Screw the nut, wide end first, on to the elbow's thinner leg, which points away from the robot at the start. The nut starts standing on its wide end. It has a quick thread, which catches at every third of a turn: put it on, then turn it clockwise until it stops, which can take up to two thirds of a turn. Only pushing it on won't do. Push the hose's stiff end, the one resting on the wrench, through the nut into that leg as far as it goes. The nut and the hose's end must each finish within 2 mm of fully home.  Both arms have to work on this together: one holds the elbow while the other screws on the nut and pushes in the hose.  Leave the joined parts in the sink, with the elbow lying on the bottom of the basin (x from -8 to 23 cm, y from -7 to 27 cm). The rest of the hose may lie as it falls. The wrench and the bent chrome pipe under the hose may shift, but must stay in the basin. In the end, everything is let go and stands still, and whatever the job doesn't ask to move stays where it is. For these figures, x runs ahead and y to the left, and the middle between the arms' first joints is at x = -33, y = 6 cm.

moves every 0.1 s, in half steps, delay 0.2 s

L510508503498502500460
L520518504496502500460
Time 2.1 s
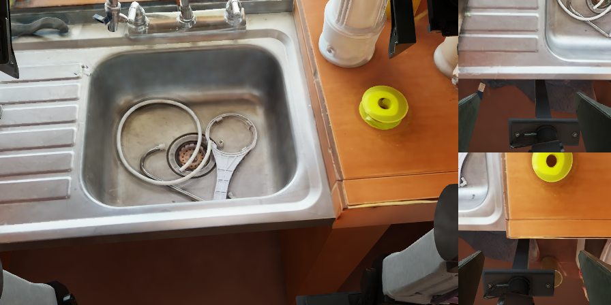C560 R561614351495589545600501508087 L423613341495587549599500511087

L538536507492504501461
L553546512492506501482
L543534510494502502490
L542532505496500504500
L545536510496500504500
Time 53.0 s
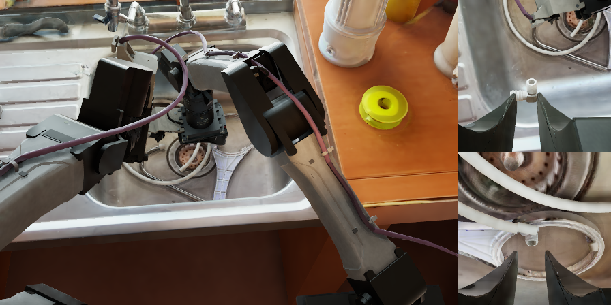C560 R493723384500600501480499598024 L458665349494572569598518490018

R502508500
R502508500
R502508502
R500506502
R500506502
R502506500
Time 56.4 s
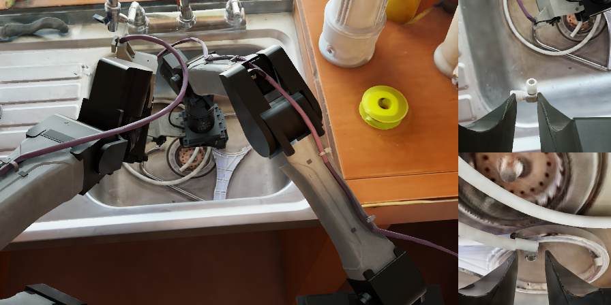C560 R494727384500600501479499598024 L458665349494572569598518490018

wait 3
R498498500
R496498500
R496498500500500500476
R498498500500500498476
R498500498500500498489
R500500496498500498489
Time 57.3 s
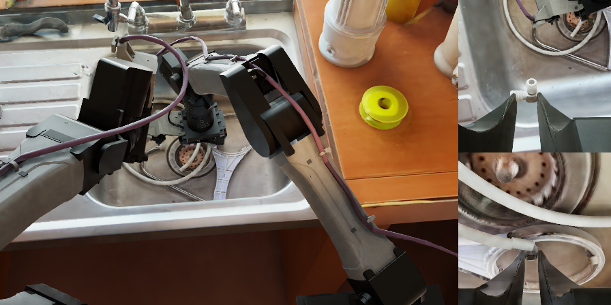C560 R493727385499600502479498598012 L458665349494572569598518490018

R500502494498500498489
R500498498
R500494498
R498484502
R496474506
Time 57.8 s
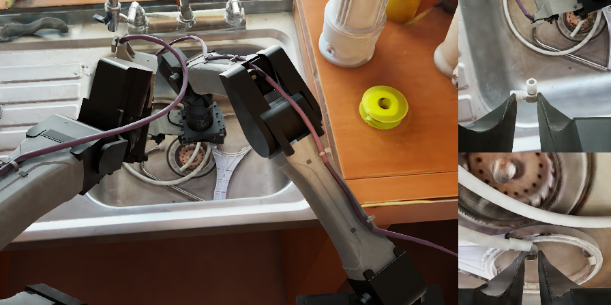C560 R493727385499600502479498598012 L458665349494572569598518490018

R491460511
R491450513
R491430513504498504490 L504498502504500504490
R491412513503498508490 L510496503505502506490
R495390510505496514490 L516492501511502511490
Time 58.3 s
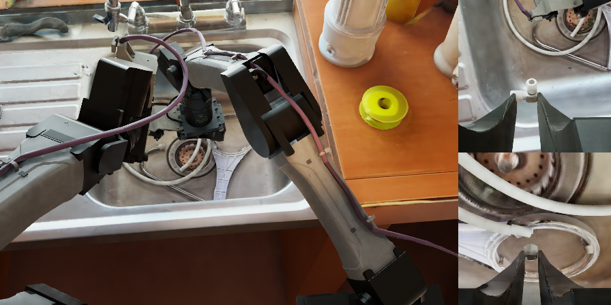C560 R493723385501600499479501598012 L458665349494572570598518490018

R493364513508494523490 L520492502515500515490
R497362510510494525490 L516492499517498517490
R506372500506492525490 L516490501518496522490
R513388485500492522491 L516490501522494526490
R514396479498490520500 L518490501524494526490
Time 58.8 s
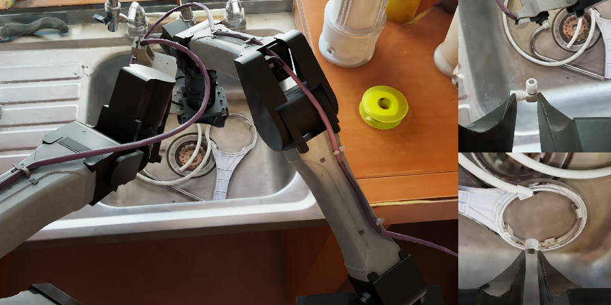C560 R494705385493600501477498597000 L464662350493563577596526488018

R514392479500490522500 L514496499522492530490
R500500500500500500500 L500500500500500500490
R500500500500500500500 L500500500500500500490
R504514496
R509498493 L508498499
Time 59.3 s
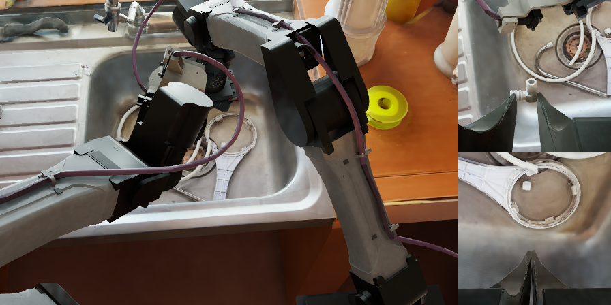C560 R496696384486599499475498597000 L468660350489554583594534491018

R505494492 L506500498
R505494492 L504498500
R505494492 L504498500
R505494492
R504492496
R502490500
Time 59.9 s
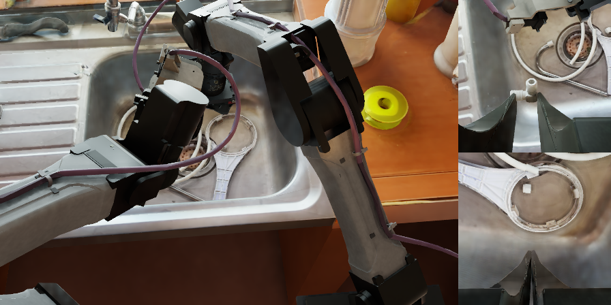C560 R496697383487599497475499597000 L469660350489554583594533490018

R500488502
R500488502
R500488504
R498488504
R498490502
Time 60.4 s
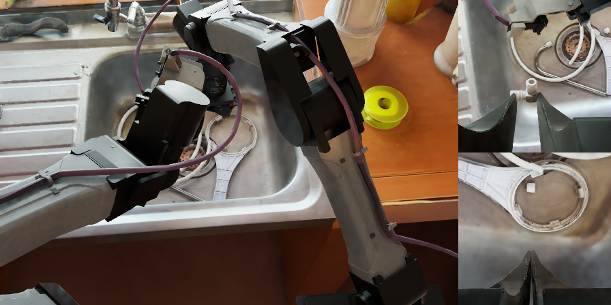C560 R497697383488599497475500597000 L469660350490554583594533490018

R498494502
hold
hold
hold
R500504500502506502522
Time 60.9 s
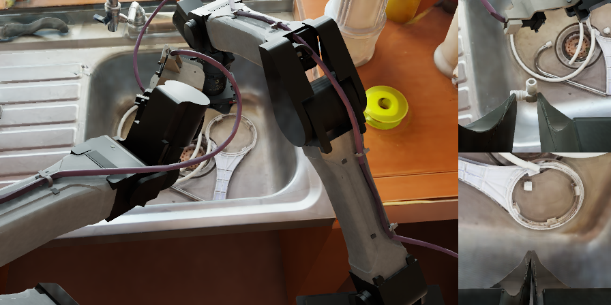C560 R496696383487599498475498597000 L469660350490554583594533490018

R500506502504512504522
R500510500505524510516
R498512502507534515500
R498512498507542519500
R500514498506548521500
R502516496504550522500
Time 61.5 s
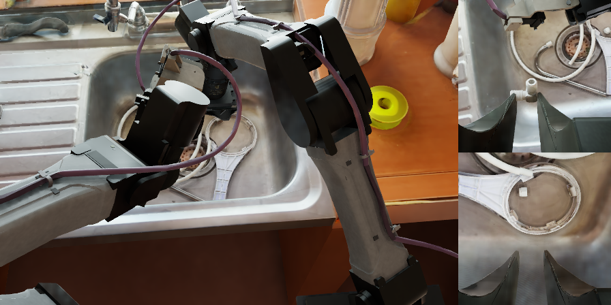C560 R495699383482598507489491599022 L469660350489554583594533490018

R502516494502552522500
R502516494502552522500
R502516494502552522500
R502516496504552522500
R504516498504552522500
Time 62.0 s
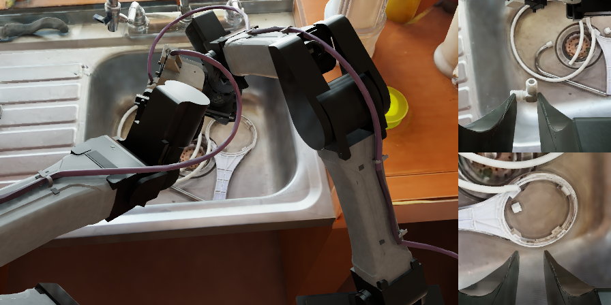C560 R495702384473594520518484597022 L469660350489554583594533490018

R508518499504554520500
R510518499504554520500
R510518501505554518500
R510516501505554518500
R508516503507554519500
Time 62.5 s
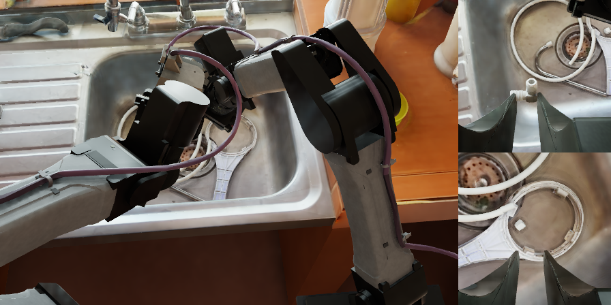C560 R495706383468587537552483584022 L469660350489554583594533490018

R508516501508554521500
R508516503508554521500
R508518499507554519500
R504518500507552519500
R500520498507552519500
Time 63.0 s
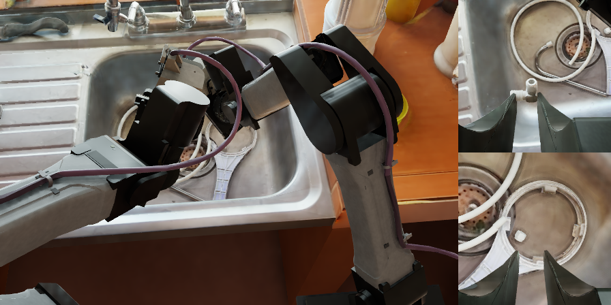C560 R496709385471580553578487561022 L469660350489554583594533490018

R502530496507552519500
R505540492507550517500
R509554489503542512500
R513566483498534506500
R516570481494526502500
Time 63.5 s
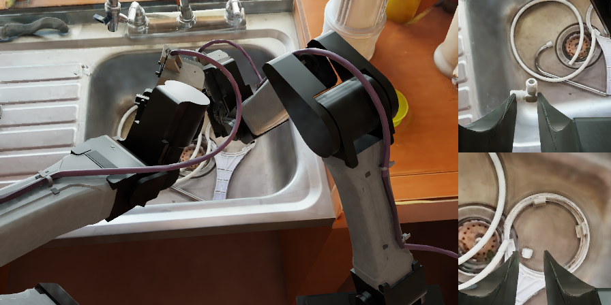C560 R494708387478569568594496534022 L469660350489554583594533490018

R513562483494520502500
R509554485496516500500
R507554485496514500500
R507556483496512498500
R509558483496510498500
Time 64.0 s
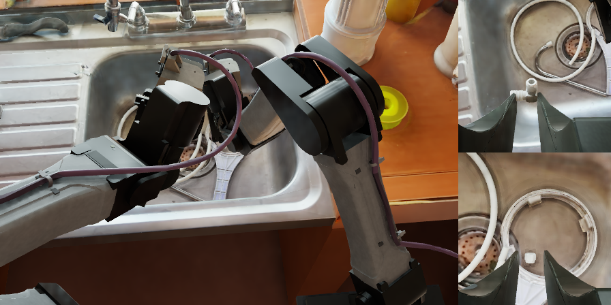C560 R495712387483569571597500523022 L469660350489554583594533490018

R509552483496508496500
R510546481495504494500
R508542481495502494500
R507540483495502494500
R507540483495502494500
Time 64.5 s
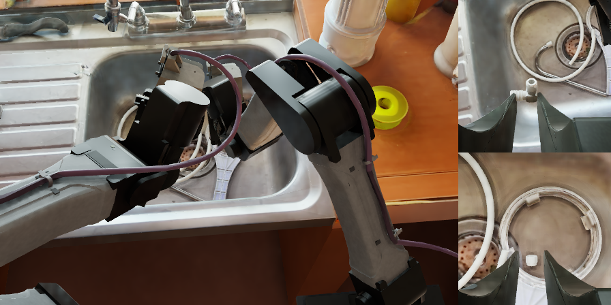C560 R495715387485568572598502518022 L469660350489554583594533490018

R507540483495500494500
R507532487496500496500
R505516492
R502504498
hold
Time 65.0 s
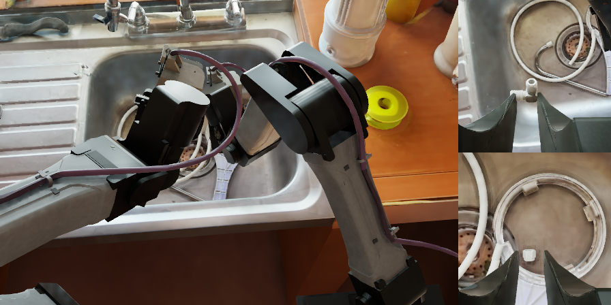C560 R496720385487570571598500518022 L469660350489554583594533490018

hold
R496510500
R494516498
R496518498
R496514502
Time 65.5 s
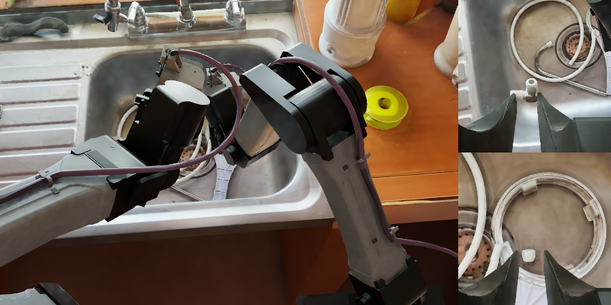C560 R496721384487570571598500518022 L469660350489554583594533490018

R496510506
R495506508
R495506508
R493506509
R491506509
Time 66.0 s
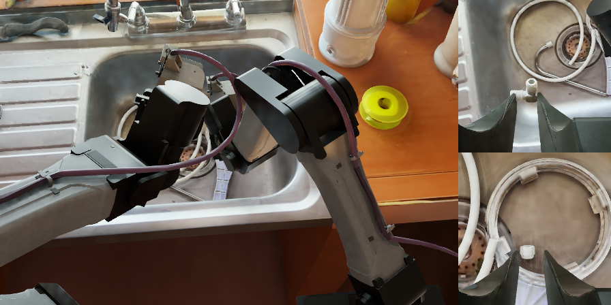C560 R497725383488570570598499518022 L469660350489554583594533490018

R491504507
R492502505
R492502505
R492502505
R492500503
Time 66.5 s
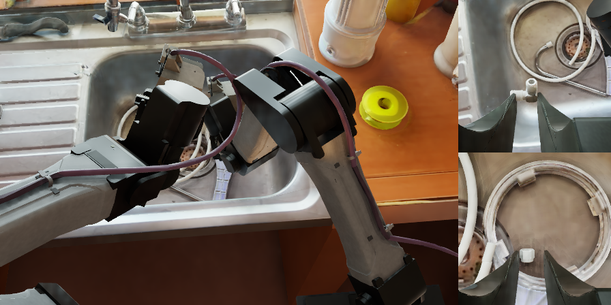C560 R497725384488569571599499517022 L469660350489554583594533490018

R492498501
R494498502
R494498502
R496498502
hold
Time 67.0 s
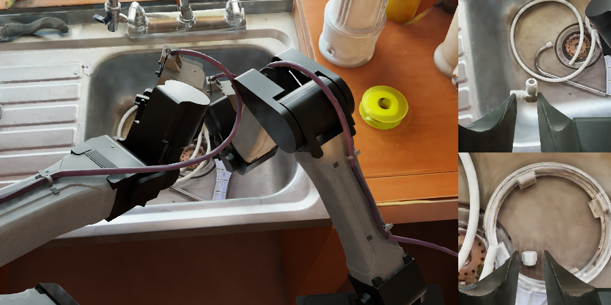C560 R496726384488569571598500517022 L469660350489554583594533490018

hold
hold
hold
R500498500500500500478
R500498500500500500478
R500498502500500500487
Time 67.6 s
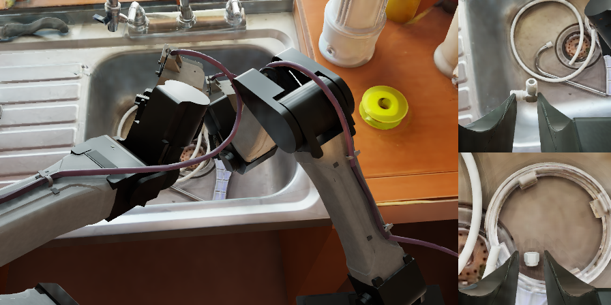C560 R496726384487570571598500518014 L469660350489554583594533490018

R500498502500500500487
R500498502500500500487
R500494502
R500490504
R498478506
R497468508
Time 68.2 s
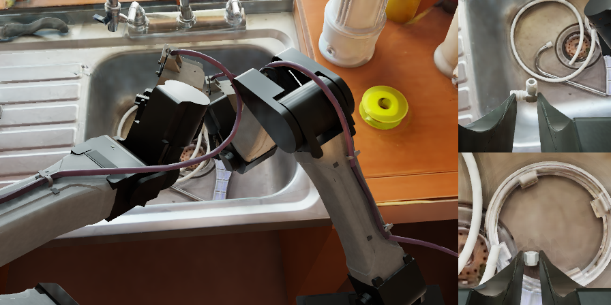C560 R496726384487570570598500518014 L469660350489554584594533490018

R495458510500494496490
R495448514500490494490
R492444519499476488490
R490442525499466484490
R490440529500458480490
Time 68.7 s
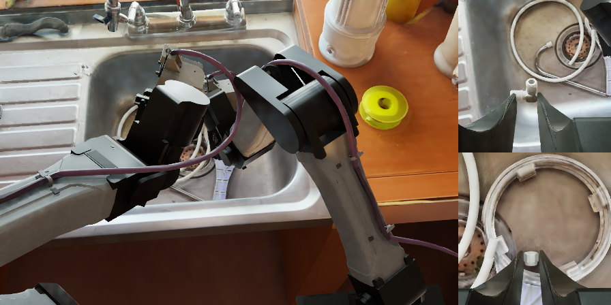C560 R496725382489575565598496522014 L469660350489554584594533490018

R489442531500454478490
R495444534500452478490
R497446536500452478490
R499450534500450478490
R497454534500450478490
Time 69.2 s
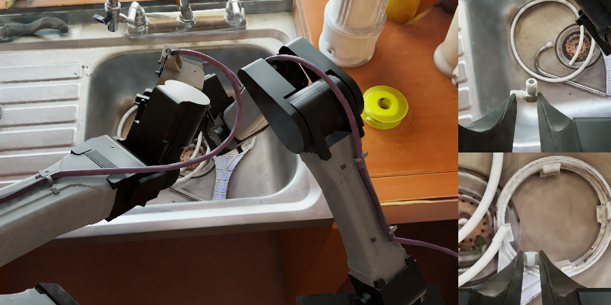C560 R496723382486584552586484549014 L469660350489554584594533490018

R497460532500450478490
R502466530500450478490
R504476526498450476490
R508484523494452473490
R508494521494452473490
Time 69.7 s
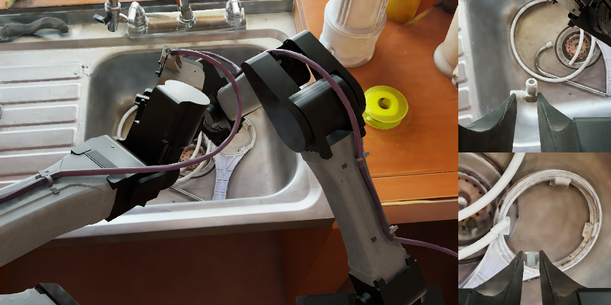C560 R495718384486590542564476573014 L469660350489554584594533490018

R511504517492452473490
R513508511490450471490
R511508511490450471490
R509504515490450473490
R509504515490450473490
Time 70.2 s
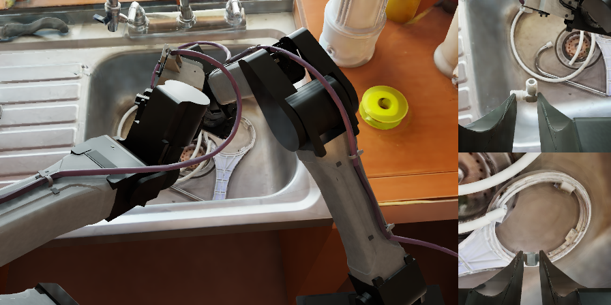C560 R497717385492595530536474590014 L469660350489554584594533490018

R509504515490450473490
R509506513490450471490
R507506513490448471490
R505506512492448469490
R505506512492448469490
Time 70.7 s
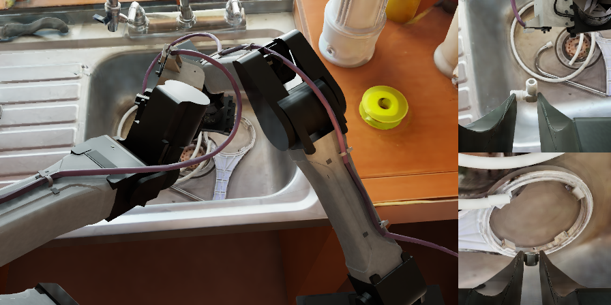C560 R499718386502598519505481598014 L469660350489554584594533490018

R505504510490448469490
R507504511490448469490
R507504513490448469490
R509506513492450469490
R509510513492452469490
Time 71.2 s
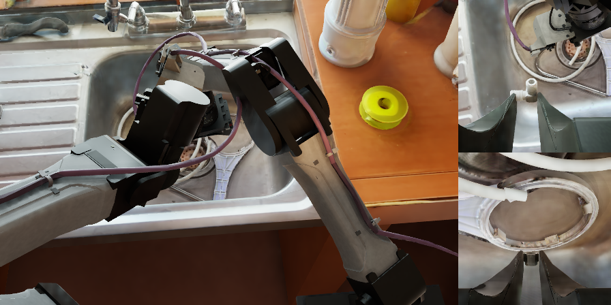C560 R499718386514598512474492596014 L469660350489554584594533490018

R509518511494462477490
R507528511497472484490
R507522507499482488490
R508522505499488492490
R504520506500492494490
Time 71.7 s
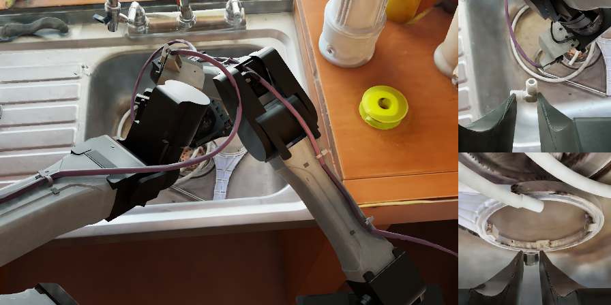C560 R500722387523597511455501589014 L469660350489554584594533490018

R501520508502494496490
R502518506502494496490
R504518504500494496490
R504520504500494496490
R504518504500496496490
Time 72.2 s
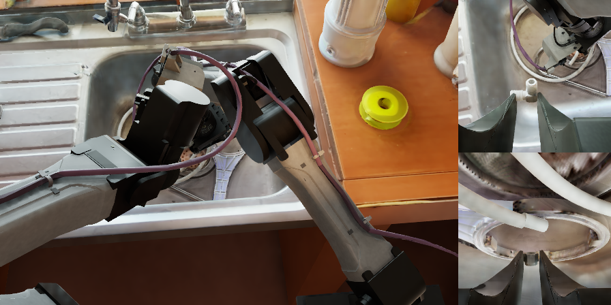C560 R500725387524596511453501588014 L469660350489554584594533490018

R504516504500496496490
R504512504
R504508504
R504506504
R504506504
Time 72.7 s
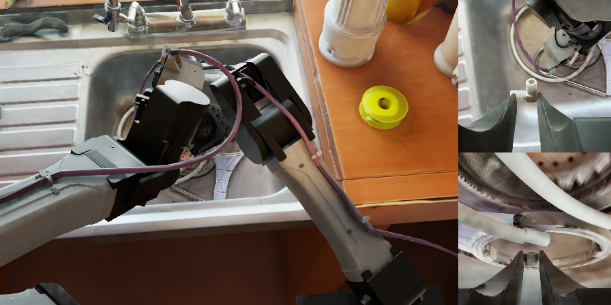C560 R500727387524596511453502588014 L469660350489554584594533490018

R504506504
R504506504
R504506504
R502502504
hold
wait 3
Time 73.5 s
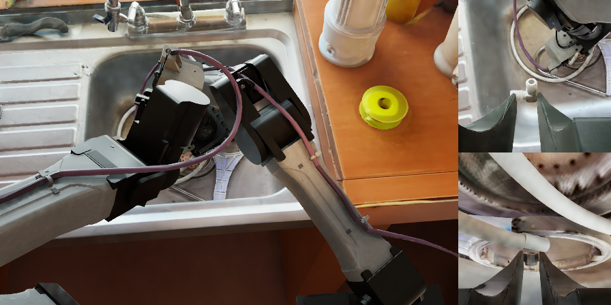C560 R500728388525596512452502587014 L469660350489554584594533490018

hold
R500500500500500500514
R500500500500500500511
R500500500500500500509
hold
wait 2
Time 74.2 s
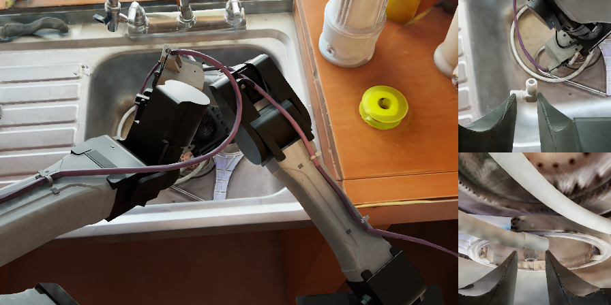C560 R500728388526596512452502587025 L469660350489554584594533490018

R500496500
R500492502
R498484504
R496474506
R495466508500502502500
R495462508500506504500
R495462508501518512500
R495464508501528518500
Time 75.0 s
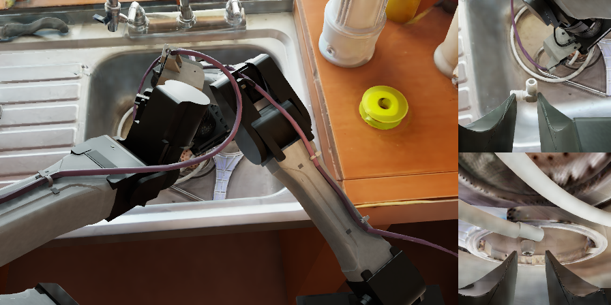C560 R500725388526596511451503587025 L469660350489554584594533490018

R496464504500538524500
R496460506500546528500
R497458508499550532500
R495452510499552534500
R491446509501552534500
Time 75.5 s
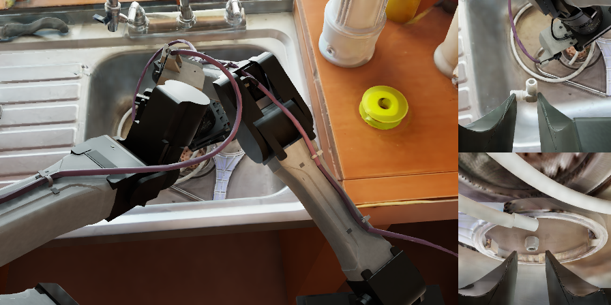C560 R500725387520598506467501594025 L469660350489554584594533490018

R487438513501552536500
R485438511501546532500
R487444509502538528500
R490454505502526520500
R494458504501518516500
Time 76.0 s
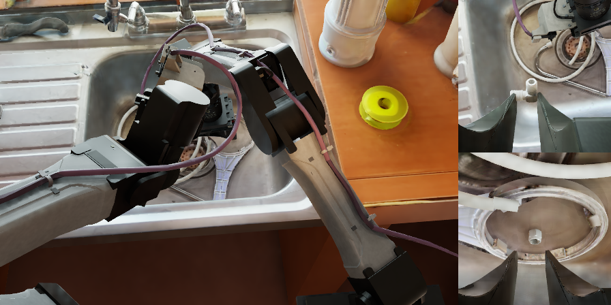C560 R500722388507600501493500600025 L469660350489554584594533490018

R496462502501512512500
R498462504501510510500
R500462504501510508500
R500460506501508508500
R500464506501506508500
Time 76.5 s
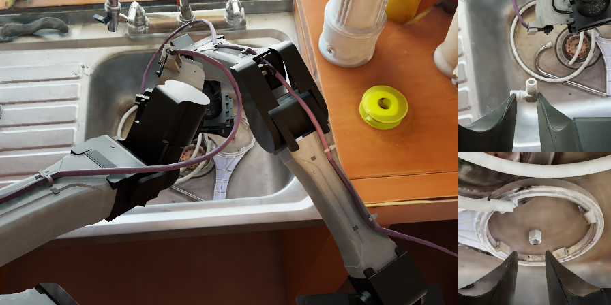C560 R499721387504600501498500600025 L469660350489554584594533490018

R500476504502504506500
R502490498
R502504494
R502508496
R500506498
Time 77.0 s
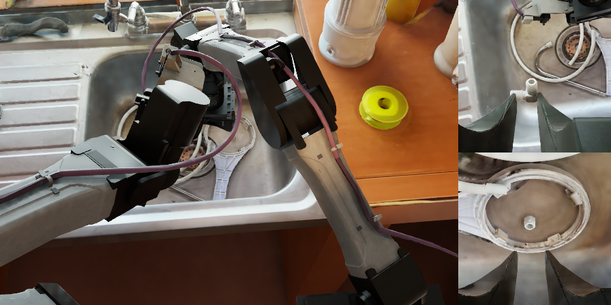C560 R499716388500600502501498600025 L469660350489554584594533490018

R500506498
R500506498
R500504498
R502506498
R500504498
R500504498
R500504498
R502504498
R500504498
R500504498
R500504498
R502504498
R502504498
R504518498500506498500
R508530499500512500500
R508540497500514500500
R513546493496514498500
R515546491494512498500
R514544495496510498500
